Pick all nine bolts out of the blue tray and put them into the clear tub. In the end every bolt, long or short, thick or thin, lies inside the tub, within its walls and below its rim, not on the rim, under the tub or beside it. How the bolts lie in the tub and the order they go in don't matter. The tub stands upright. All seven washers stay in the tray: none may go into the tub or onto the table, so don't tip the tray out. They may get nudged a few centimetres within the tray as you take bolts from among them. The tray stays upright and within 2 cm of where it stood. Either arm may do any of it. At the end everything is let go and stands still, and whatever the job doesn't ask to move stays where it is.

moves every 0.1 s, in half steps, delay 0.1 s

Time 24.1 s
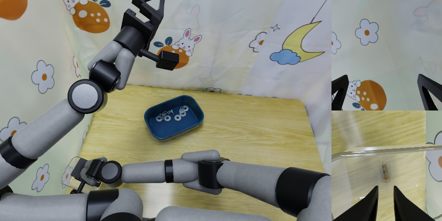C557 R428698301470595510410468531019e533639288 L494571364547492588468591525089e413606262

R549454527501494494500
R560478540503494490500
R565494547503492490500
R561498548501492492500
R560498550501492492500
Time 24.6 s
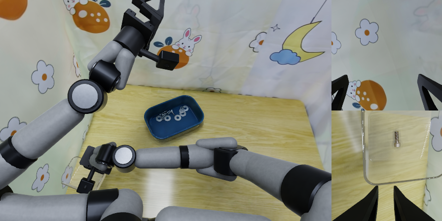C557 R438689308473596511408471526019e543635295 L494571364547492588468591525089e413606262

R560502550501492492500
R560500550501492492500
R560498550501492492500
R559498548501492492500
R557496548501492492500
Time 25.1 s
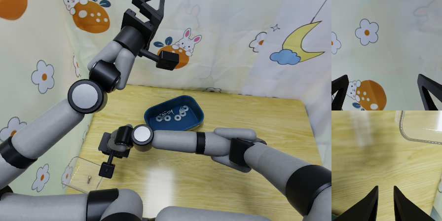C557 R452688320478597510405476518019e553630299 L494571364547492588468591525089e413606262

R557496548501492492500
R558496550501492494500e531464513
R560498550501492494500e529462511
R558496554503492494500
R558496556503494494500
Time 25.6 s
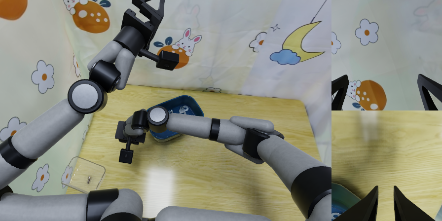C557 R468686333484598510402483509019e562623302 L494571364547492588468591525089e413606262

R556496551501494494500
R556496551499492494500
R554496553502492496500
R554496553502494496500
R554496551501494494500
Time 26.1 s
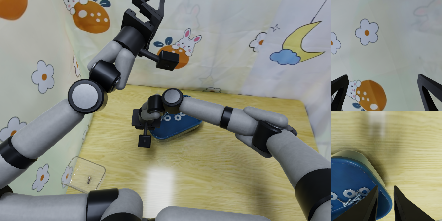C557 R482685346489599510401489501019e566617303 L494571364547492588468591525089e413606262

R554494553501492494500
R554494551502492496500
R554494553502492496500
R556496553503494494500
R554494553503494494500
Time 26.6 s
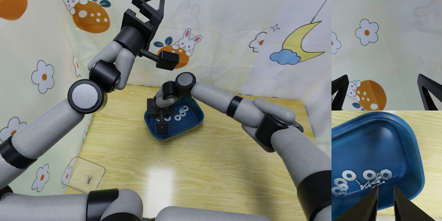C557 R496684358495599510400495494019e567612304 L494571364547492588468591525089e413606262

R545496550502490496500
R543498548502492496500
R525500528
R510512517500496500500
R506524517
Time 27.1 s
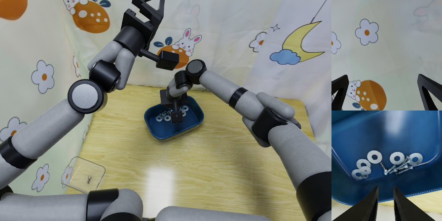C557 R508684369499599512401501489019e564609305 L494571364547492588468591525089e413606262

R508528517
R507528507498498502500
R496522502
R492520499
R490518497
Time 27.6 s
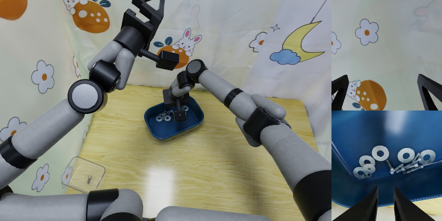C557 R511689373500599513401502487019e559610306 L494571364547492588468591525089e413606262

R492516497
R494514499
R494512497
R494512497
R494514497
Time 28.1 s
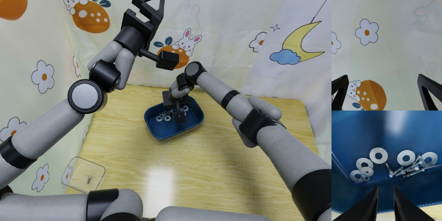C557 R510692373500599513401501487019e557611306 L494571364547492588468591525089e413606262

R494512497
R494506497
R494502497
R494502499
R496502498
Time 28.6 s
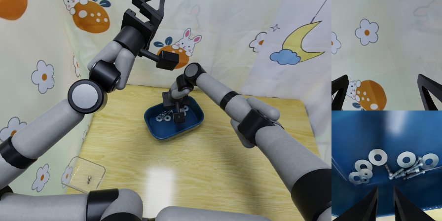C557 R510693373500599513401501487019e557612306 L494571364547492588468591525089e413606262

R496502496
R496502496
R498502498
hold
hold
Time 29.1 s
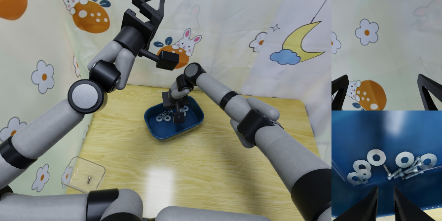C557 R510693373499599512401500487019e556612306 L494571364547492588468591525089e413606262

hold
R500520500502494500500
R500536500504490502500
R500548498502488502500
R500546502500488502500
R496536500500492502500
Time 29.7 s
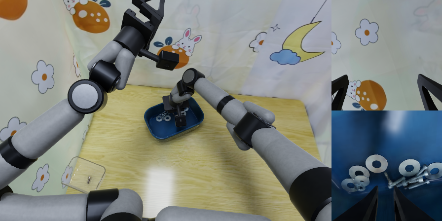C557 R511700374498599515402500480019e554615306 L494571364547492588468591525089e413606262

R488530497
R490520499
R494516499
R496510496
R498506496
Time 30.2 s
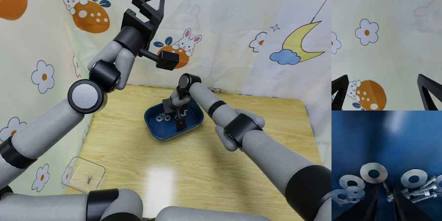C557 R510706374496599515402500478019e549618306 L494571364547492588468591525089e413606262

R498502496498500500481
R498502498498500500481
R498500498498500500494
R498502496
hold
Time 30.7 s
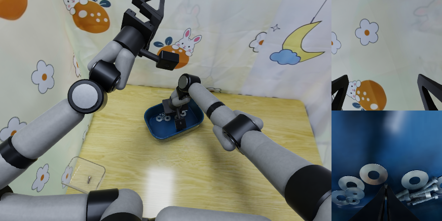C557 R510706374496599515402500478003e548619305 L494571364547492588468591525089e413606262

hold
R506498499
R508494499
R512460497
R516424498e572468500
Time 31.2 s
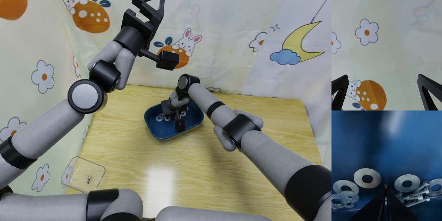C557 R508706371495599512403498477003e550618305 L494571364547492588468591525089e413606262

R523388506506504497498e593464500
R524378503506502497498
R527432505505502493498
R520472514506502495498
R507500507
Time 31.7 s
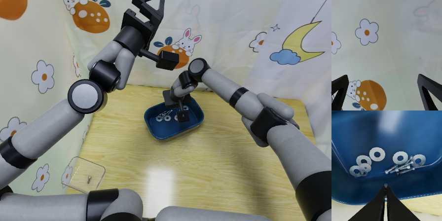C557 R510686370495599513403498477003e564610306 L494571364547492588468591525089e413606262

R504500504
R504500504
R504500504
R504500504
R502500504
hold
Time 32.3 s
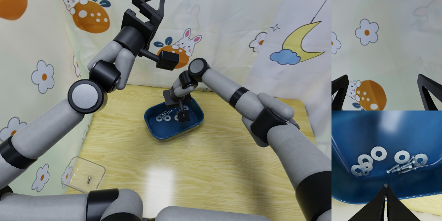C557 R510686370495599514403499477003e564609306 L494571364547492588468591525089e413606262

hold
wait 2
R478500482500506502498
R458502462498510504498
R442504446495508509498
R446502447497508508498
